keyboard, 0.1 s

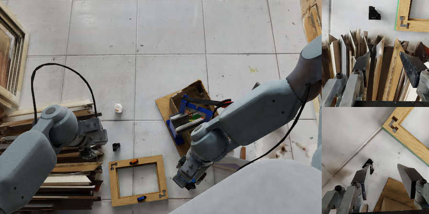R 83 1094 171, -15 98 -16, -76 -1 65, 44. L -228 1068 269, 11 99 4, 21 2 -98, 45. Camera 1190, 0 93 37, 100 0 0

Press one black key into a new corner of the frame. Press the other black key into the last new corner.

R> d5 f1 k1 e4 x1 L> d11 f5 w6 e1 j1 x1
